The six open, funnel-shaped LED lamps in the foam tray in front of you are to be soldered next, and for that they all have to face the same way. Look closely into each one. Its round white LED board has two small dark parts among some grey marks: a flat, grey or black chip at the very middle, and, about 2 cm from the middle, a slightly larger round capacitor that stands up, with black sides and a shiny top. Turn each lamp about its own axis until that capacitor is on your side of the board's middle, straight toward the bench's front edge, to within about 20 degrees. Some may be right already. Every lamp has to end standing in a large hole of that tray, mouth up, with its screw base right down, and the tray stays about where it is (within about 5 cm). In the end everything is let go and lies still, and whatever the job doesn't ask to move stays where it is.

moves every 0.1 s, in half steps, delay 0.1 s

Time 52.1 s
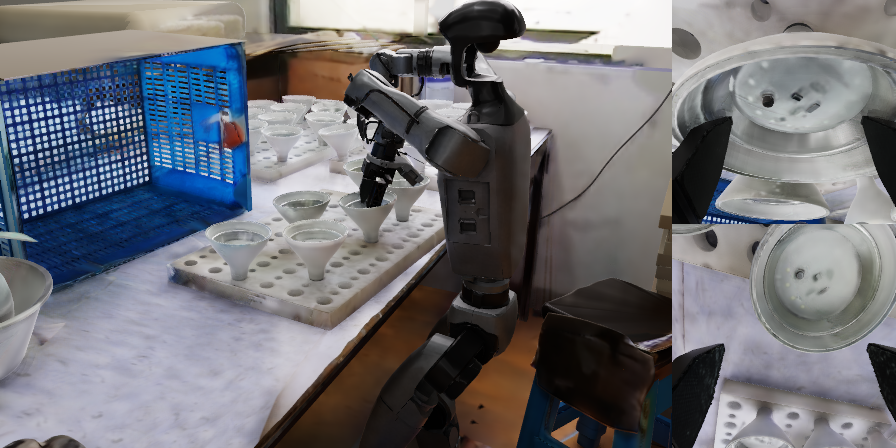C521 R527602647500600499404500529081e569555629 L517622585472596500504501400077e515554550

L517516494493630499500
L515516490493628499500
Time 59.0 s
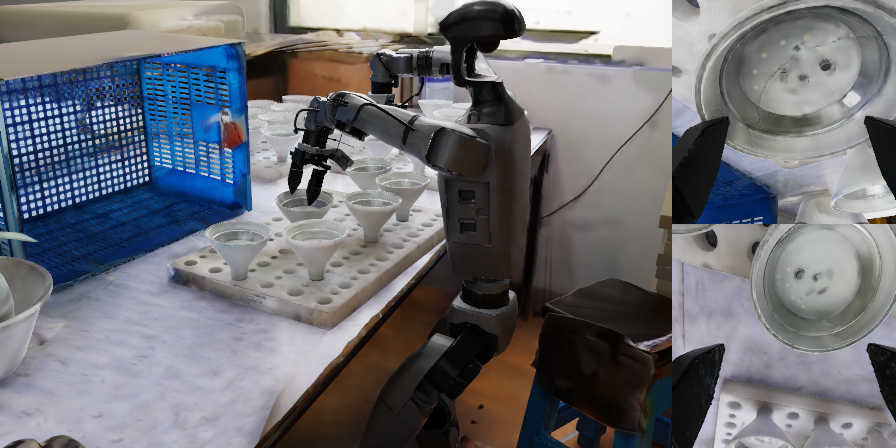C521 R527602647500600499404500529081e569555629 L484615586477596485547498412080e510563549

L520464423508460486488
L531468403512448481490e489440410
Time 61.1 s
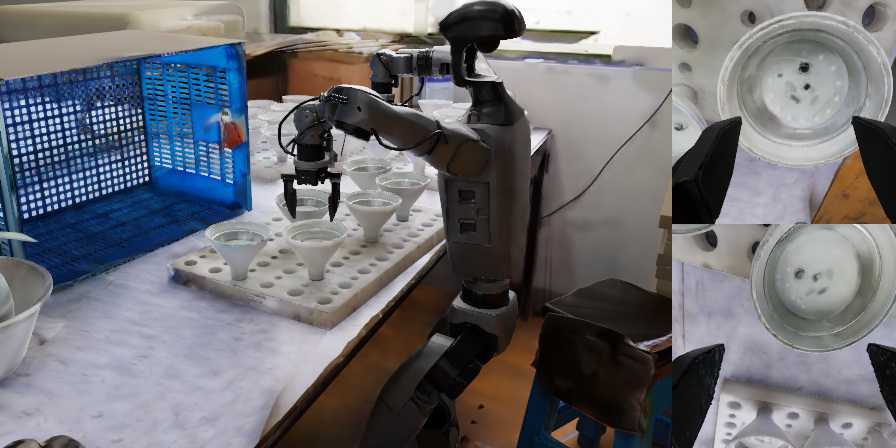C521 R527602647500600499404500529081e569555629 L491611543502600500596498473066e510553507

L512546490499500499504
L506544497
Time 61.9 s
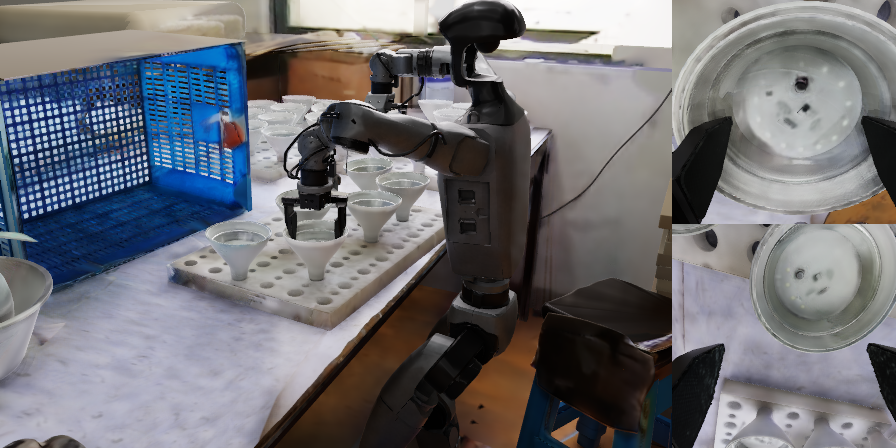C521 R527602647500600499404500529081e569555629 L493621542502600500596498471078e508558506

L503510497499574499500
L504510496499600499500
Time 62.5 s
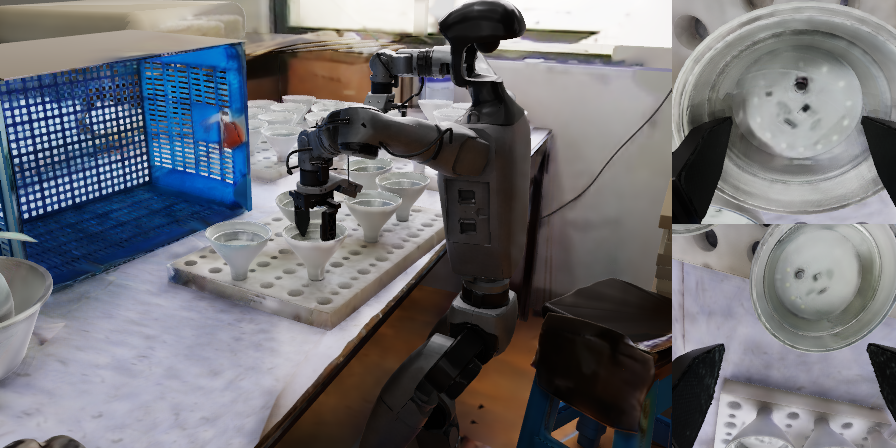C521 R527602647500600499404500529081e569555629 L493621541502600499548499412077e510559501

L503508497499620499500
L503510497499620499500
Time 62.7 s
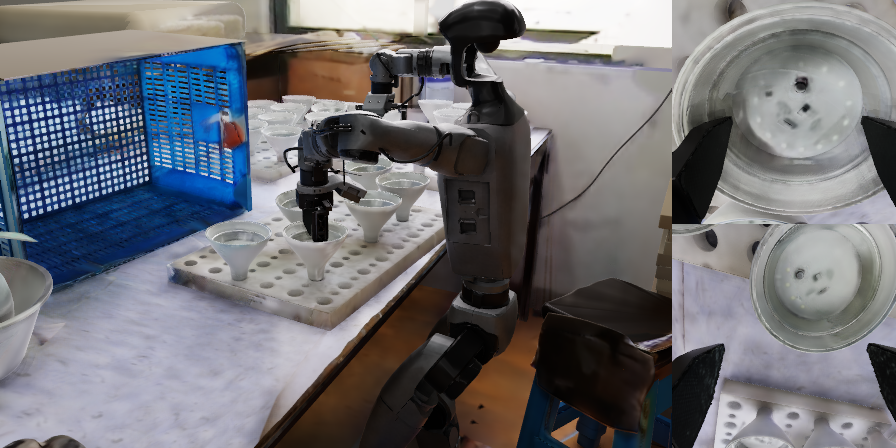C521 R527602647500600499404500529081e569555629 L493621540501600499514498401077e510561501

L506510497500600497500
L504510496500578497500
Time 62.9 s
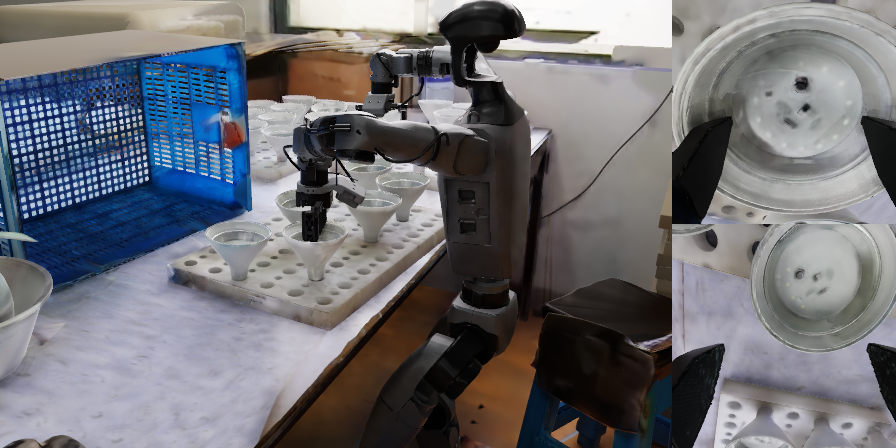C521 R527602647500600499404500529081e569555629 L493621540500600498486498401077e509561502

L504496496500542497500
L504480496500520497500
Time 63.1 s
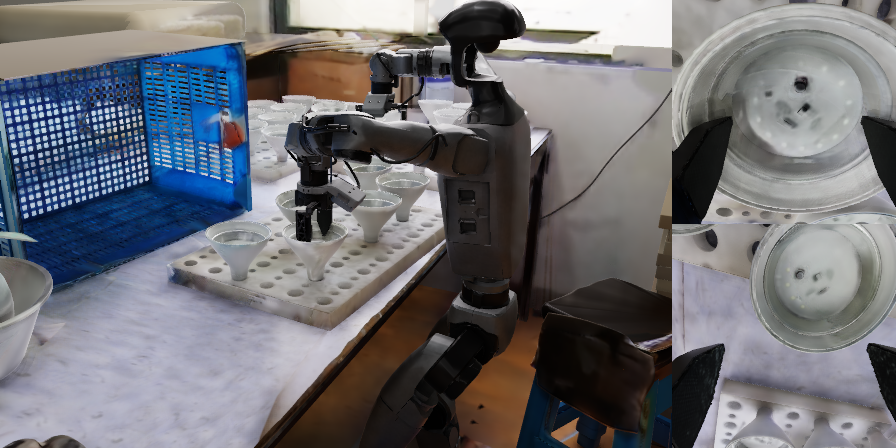C521 R527602647500600499404500529081e569555629 L492621540500600499458499409077e508562504

L506458497e503494497
L506442500e506486497
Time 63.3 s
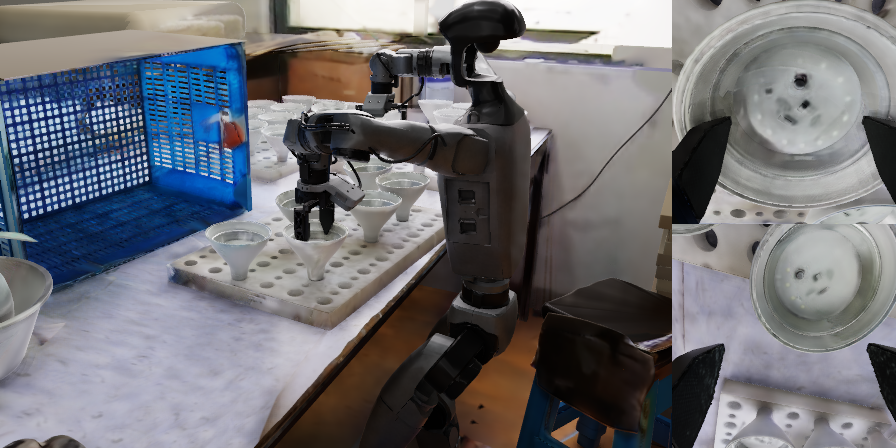C521 R527602647500600499404500529081e569555629 L492620540500600498453498412080e508561505

L503432503
L501432501
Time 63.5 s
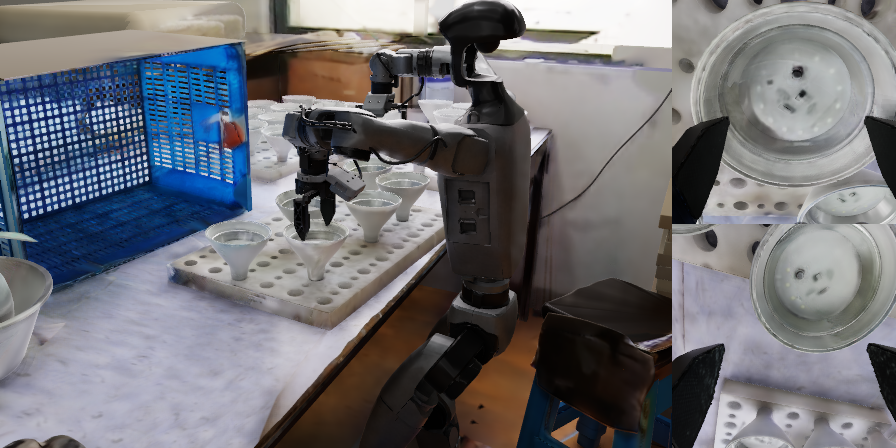C521 R527602647500600499404500529081e569555629 L492614540500600498452498412081e508560505

L506438497
L506438497
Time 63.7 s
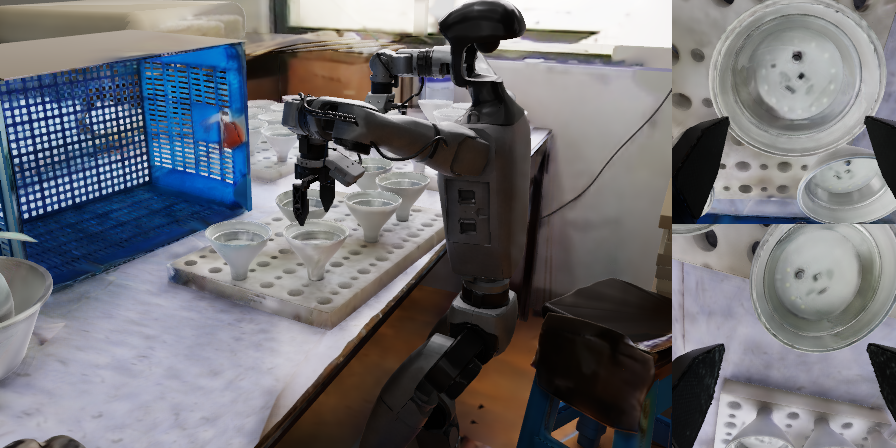C521 R527602647500600499404500529081e569555629 L492608540499600498452498412081e509557505

L504460498
L504484498
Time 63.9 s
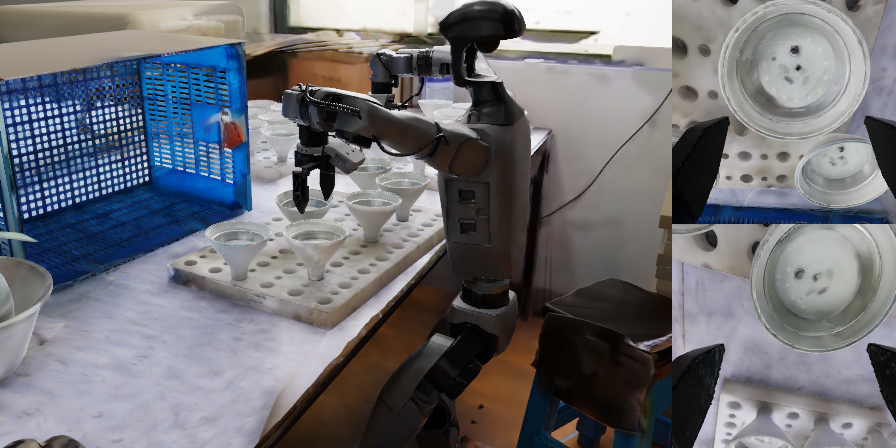C521 R527602647500600499404500529081e569555629 L492603540499600499453498412081e510555505

hold
hold
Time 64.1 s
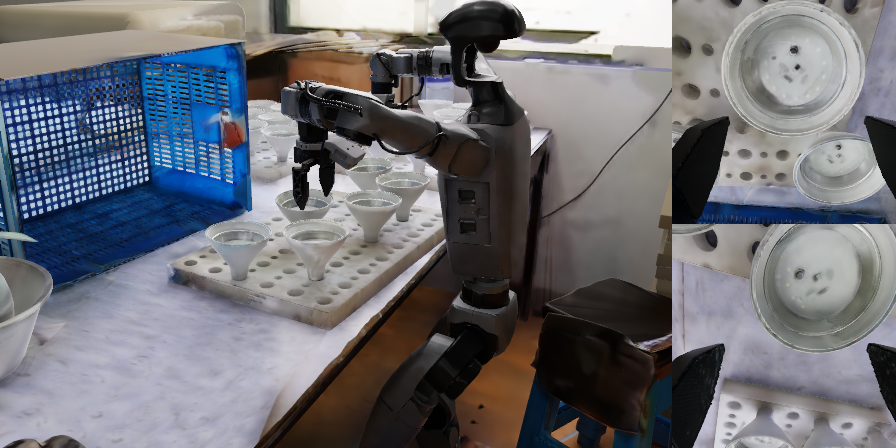C521 R527602647500600499404500529081e569555629 L492602540500600499453499412081e510555505

hold
hold
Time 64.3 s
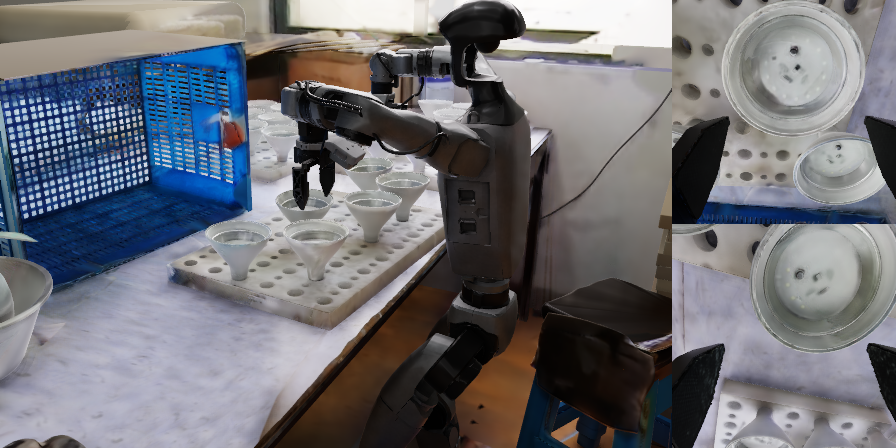C521 R527602647500600499404500529081e569555629 L492602540500600499453499412081e510555505

hold
hold
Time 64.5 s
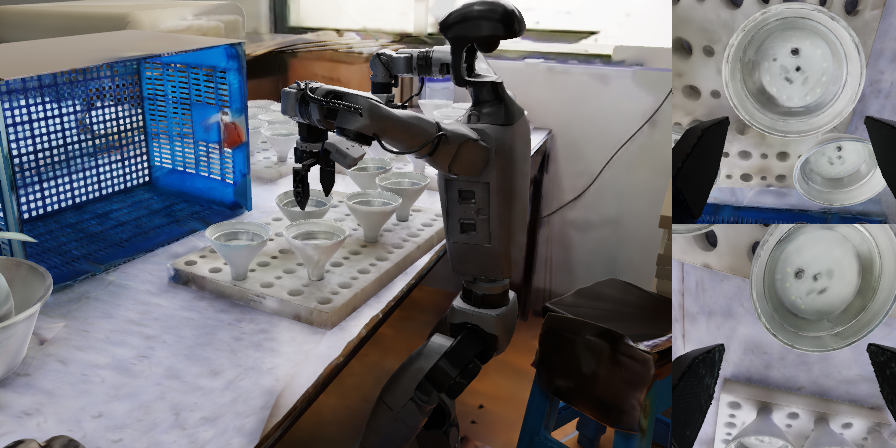C521 R527602647500600499404500529081e569555629 L492602540501600499453499412081e510555505

hold
hold
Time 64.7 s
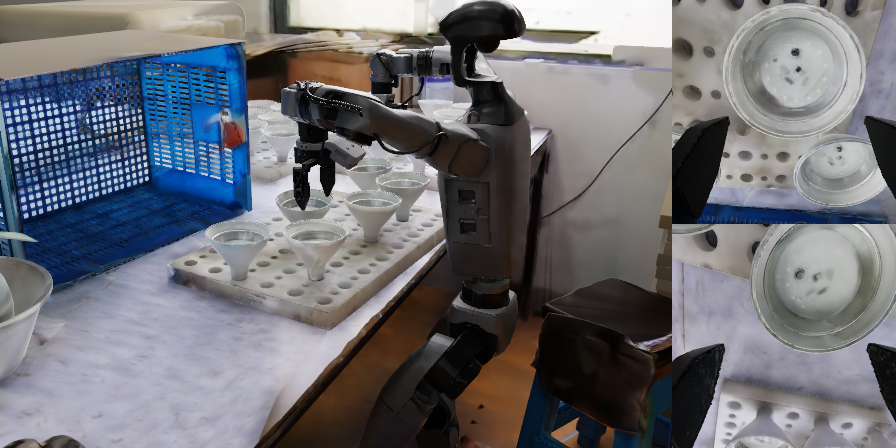C521 R527602647500600499404500529081e569555629 L493602540501600499453499412081e510555505

hold
hold
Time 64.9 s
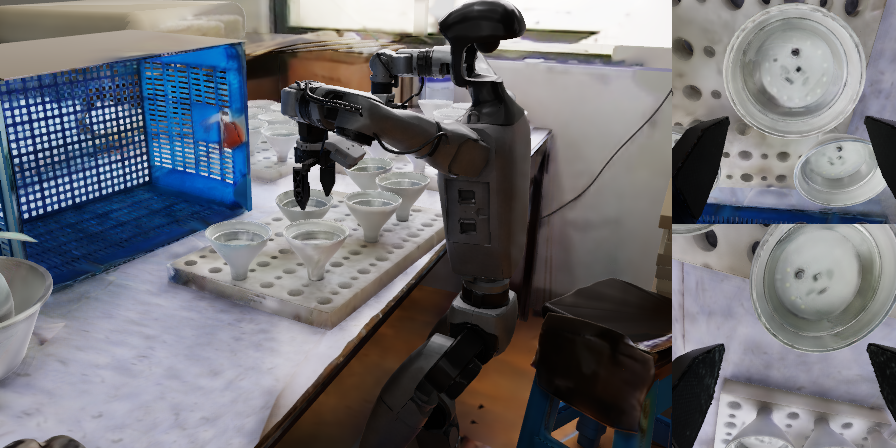C521 R527602647500600499404500529081e569555629 L493602540501600499453499412081e510555505

hold
hold
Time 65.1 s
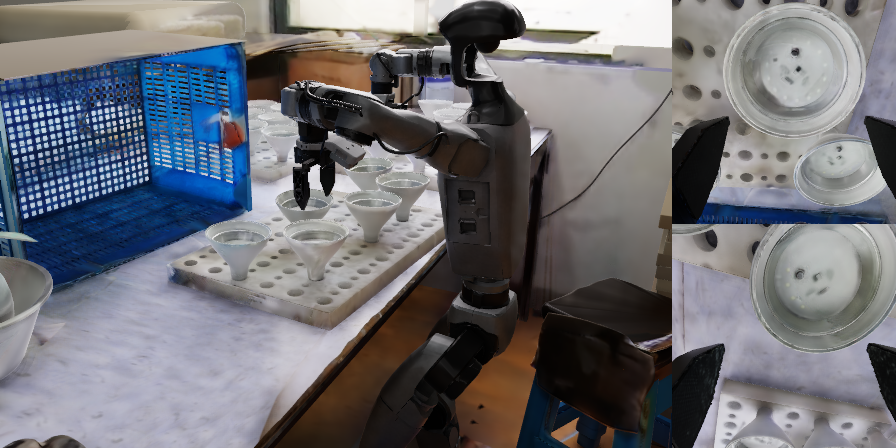C521 R527602647500600499404500529081e569555629 L493602540501600499453499412081e510555505

hold
hold
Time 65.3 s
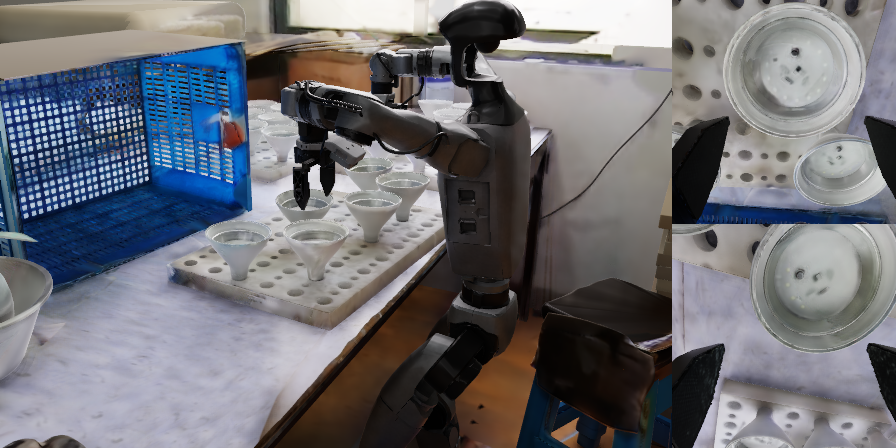C521 R527602647500600499404500529081e569555629 L493602540501600499453499412081e510555505

done
